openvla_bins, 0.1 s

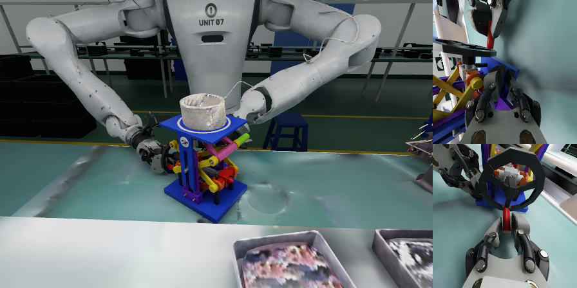R -147 65 625, 74 52 -43, -57 15 -81, 19. L -51 64 634, -69 72 -5, 22 27 94, 0. Camera 394, 0 -87 -49

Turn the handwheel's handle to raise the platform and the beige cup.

128 128 128 129 128 129 0 128 128 128 128 128 129 0
